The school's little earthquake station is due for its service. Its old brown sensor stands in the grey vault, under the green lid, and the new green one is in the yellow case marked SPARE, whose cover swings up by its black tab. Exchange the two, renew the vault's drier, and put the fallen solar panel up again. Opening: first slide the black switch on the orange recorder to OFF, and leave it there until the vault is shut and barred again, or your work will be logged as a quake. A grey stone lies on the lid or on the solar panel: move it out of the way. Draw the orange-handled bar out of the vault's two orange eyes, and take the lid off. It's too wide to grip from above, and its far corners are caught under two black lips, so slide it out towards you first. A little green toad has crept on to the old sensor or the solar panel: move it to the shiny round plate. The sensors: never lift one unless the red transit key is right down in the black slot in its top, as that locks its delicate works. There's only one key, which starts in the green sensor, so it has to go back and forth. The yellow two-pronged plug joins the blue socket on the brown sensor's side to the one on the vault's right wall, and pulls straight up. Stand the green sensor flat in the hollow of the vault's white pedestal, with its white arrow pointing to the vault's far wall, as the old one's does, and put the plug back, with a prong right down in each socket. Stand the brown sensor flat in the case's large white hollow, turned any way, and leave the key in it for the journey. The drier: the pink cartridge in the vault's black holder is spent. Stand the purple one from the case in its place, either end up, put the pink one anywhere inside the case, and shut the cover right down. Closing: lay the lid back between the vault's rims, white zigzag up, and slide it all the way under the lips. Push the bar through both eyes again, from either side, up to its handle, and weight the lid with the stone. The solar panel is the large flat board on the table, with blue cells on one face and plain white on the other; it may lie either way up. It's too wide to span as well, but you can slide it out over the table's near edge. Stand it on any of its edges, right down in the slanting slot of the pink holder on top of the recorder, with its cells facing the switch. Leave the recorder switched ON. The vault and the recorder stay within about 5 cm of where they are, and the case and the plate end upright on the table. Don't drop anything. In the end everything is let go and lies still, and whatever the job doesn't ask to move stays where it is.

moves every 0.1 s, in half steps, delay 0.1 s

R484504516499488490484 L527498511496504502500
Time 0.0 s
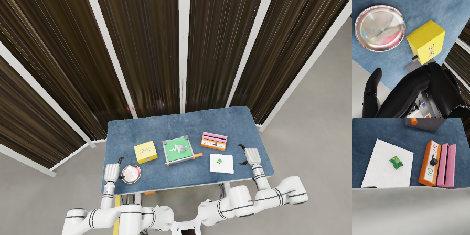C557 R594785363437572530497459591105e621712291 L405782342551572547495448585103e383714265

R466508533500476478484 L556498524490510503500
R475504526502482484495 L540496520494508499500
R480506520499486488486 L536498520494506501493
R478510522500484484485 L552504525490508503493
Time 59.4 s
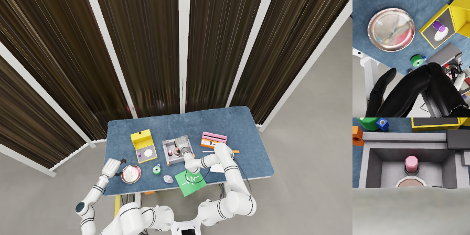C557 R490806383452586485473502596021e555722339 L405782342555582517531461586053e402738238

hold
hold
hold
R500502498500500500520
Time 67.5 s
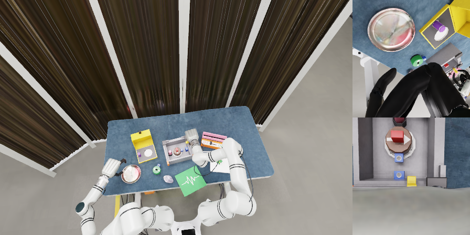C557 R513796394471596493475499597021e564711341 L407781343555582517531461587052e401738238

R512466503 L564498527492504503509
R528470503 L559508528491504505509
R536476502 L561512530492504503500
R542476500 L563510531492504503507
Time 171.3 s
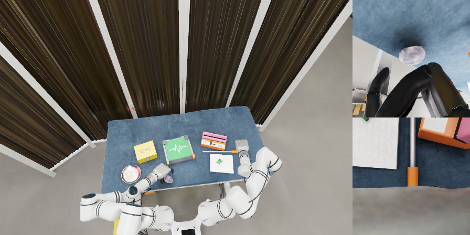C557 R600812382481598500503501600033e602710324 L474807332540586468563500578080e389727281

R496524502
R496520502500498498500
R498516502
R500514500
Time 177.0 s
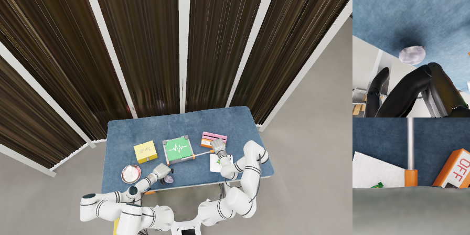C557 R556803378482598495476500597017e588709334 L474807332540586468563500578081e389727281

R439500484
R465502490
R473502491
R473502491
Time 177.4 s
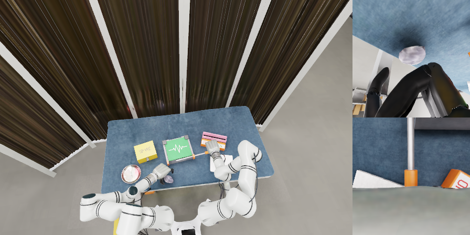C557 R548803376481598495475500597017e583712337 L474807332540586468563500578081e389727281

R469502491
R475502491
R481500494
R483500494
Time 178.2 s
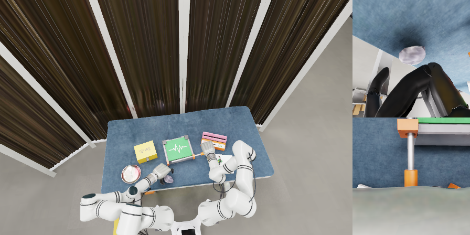C557 R540803374481598495475500597017e578715338 L474807332540586468563500578081e389727281

R496500498
hold
hold
R494502495
R488502495500502502490
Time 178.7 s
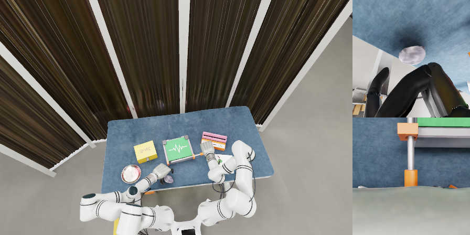C557 R539803374481598495475500597017e577716338 L474807332540586468563500578081e389727281

R483502492
R481502494
R479502494
R479502494
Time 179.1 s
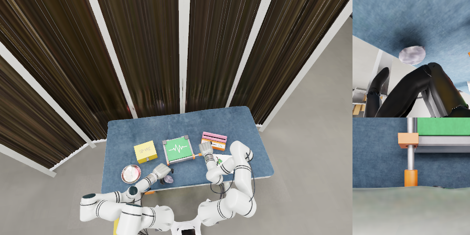C557 R535803373480598495476500597017e574717339 L474807332540586468563500578081e389727281

R479502494
R481500494
R483500494
R486502497
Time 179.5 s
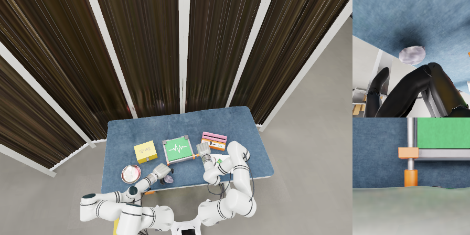C557 R532803372480598495476500597017e571719339 L474807332540586468563500578081e389727281

R486502497
R486500497
R484500494
R490502497
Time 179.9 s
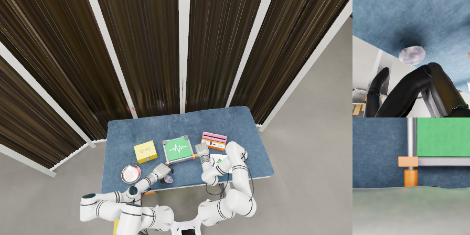C557 R530803371480598495476500597017e570720339 L474807332540586468563500578081e389727281

R496502498
hold
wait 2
L500514500500494500500
L502524502500490500500
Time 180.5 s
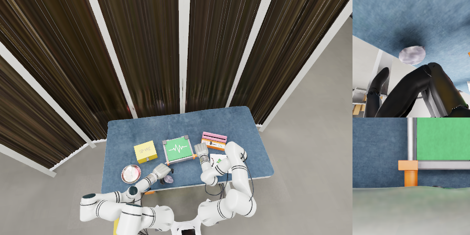C557 R529803371480598495476500597017e569720339 L474808332541586469562500579081e390728280

L502524500498492500500
L502518502500492500500
L500518500500492500500
L500516498500494500500
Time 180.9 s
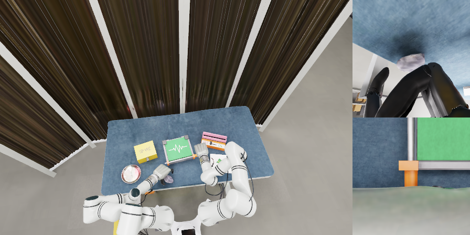C557 R529803371480598495476500597017e569720339 L475812332543586471557500582081e391732279

L498516500500494500500
L500512500
L500512500500496500500
L500512500
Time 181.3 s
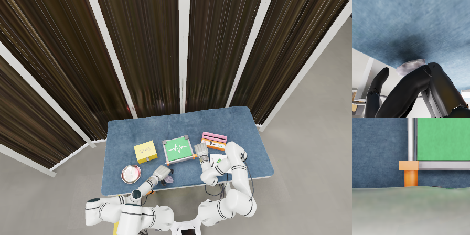C557 R529803371480598495476500597017e569720339 L475815333544586472554500584081e393735277

L498508498500496500460
L500504498500498500460
L500502500500500500473
L500500500500500500488
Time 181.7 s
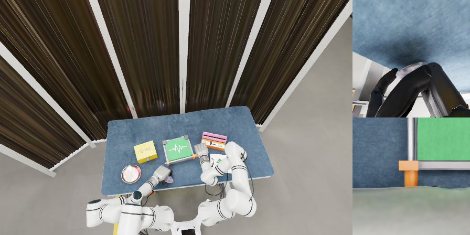C557 R529803371480598495476500597017e569720339 L475816333544586473553500585047e393736276

L500500500500500500488
L500500500500500500488
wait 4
R500500500500500500525 L500482500
R500500500500500500525 L500462500
R500480500500500500514 L501436510500502500490
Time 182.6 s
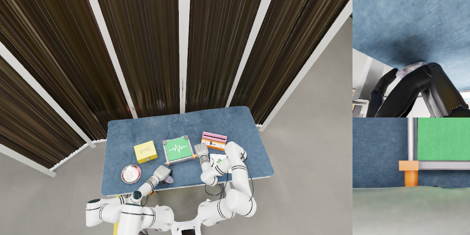C557 R529803371480598494476501597030e570718339 L475811332544585472553500585047e392731280

R500458500500500500505 L502420516500504502490
R521460508500490504508 L505422529502506502490
R541478508497482506508 L508432537
R564490505496482504505 L508436539500504500490
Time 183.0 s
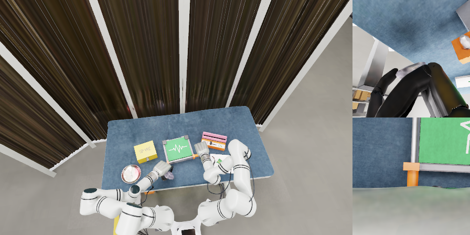C557 R532798371478597491468501595035e576712339 L476798337543586471556500583047e390721289

R544492503498488504500 L507456527
R550500503498486502522 L509462533
R552504503497480506522 L516456542500504500490
R576508506496480502511 L520446554504506500490
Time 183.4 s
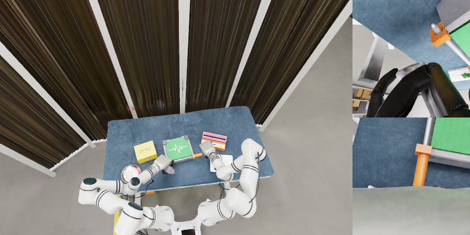C557 R541797370474595485454502589053e591703333 L479787345542585470558501582047e392710299

R556506506498488500500 L512464537
R556508506498488500522 L514470540
R554508504497480506522 L519468552500504500490
R576512506498480500512 L523460567502506500490
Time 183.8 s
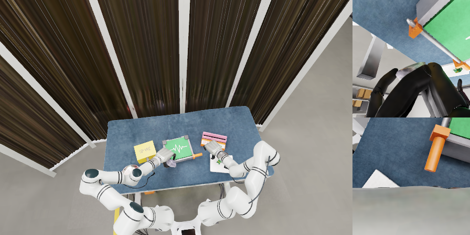C557 R548798370471594479444501583071e599699327 L481782353541586469559500581047e396703305

R558510506498488498500 L516474542
R554510508500486498520 L518482544
R556510504498480504520 L522488557500504498490
R576516508498480500510 L525486569
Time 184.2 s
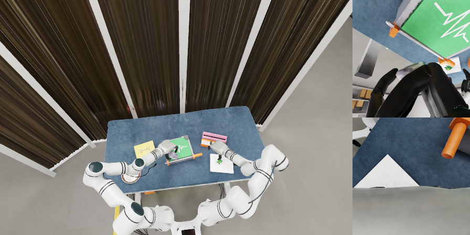C557 R558801370470592473434501575089e605698322 L484778365541586469560500580047e401697311

R557510510502486496500 L522490540500504498490e530486525
R550512507502488498500 L520510536500506500490e530504525
R554516502500488504500 L519528550502508502490
R572524503500488500500 L524532559500506500490
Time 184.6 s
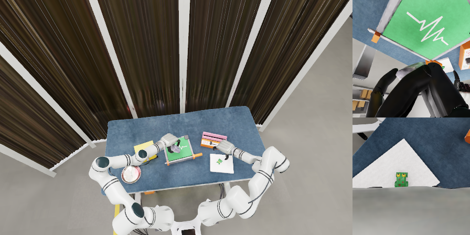C557 R569803371472591470427501569090e606702321 L488780376540586468562500578047e407698316

R546516503500492498500 L521518530
R538518502 L515526514
R536520500 L511540511
R542526498 L507544509500504500490
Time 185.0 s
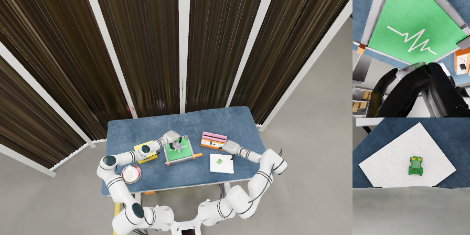C557 R578807371474591468425501566090e607708320 L490787381540586467564500577047e411706319

R532520501 L507534507
R526516501 L505524507
R520512500 L506520505
R514508499 L504514504
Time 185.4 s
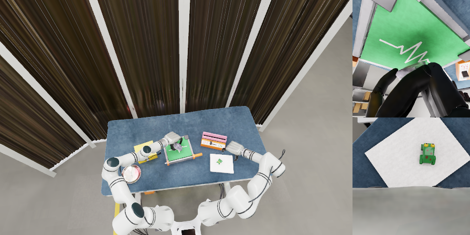C557 R584811371474591469425501566090e607714319 L491794382539586466565500576047e413713319

R506504499 L504510502
L502510502
L502506500
L502506500
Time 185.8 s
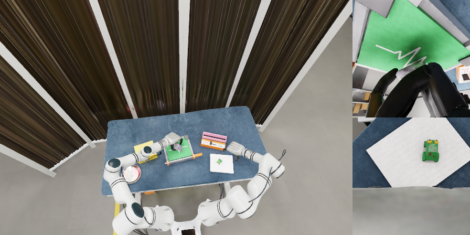C557 R584811371474591469425501566090e607715319 L491795382539586466565500576047e413716319

L502508502
L500510500
L500506500
L502502500500502498525
